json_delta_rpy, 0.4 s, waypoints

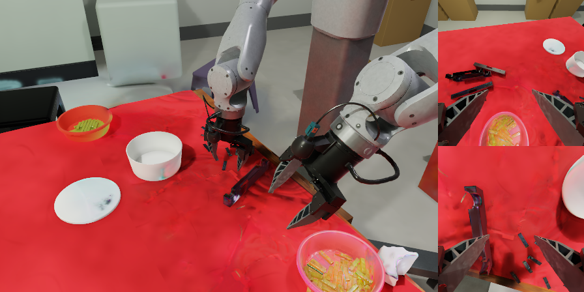R 281 -54 52, 6 0 -100, 34 -94 2, 82. L 367 288 224, 57 -17 -80, -26 -97 2, 83. Camera 682 623 683, -39 -70 -59, -87 49 0

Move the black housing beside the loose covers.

{"right": {"position": {"x": -15.8, "y": 69.7, "z": 10.3}, "rotation": {"roll": -0.1, "pitch": 3.7, "yaw": 4.9}}}
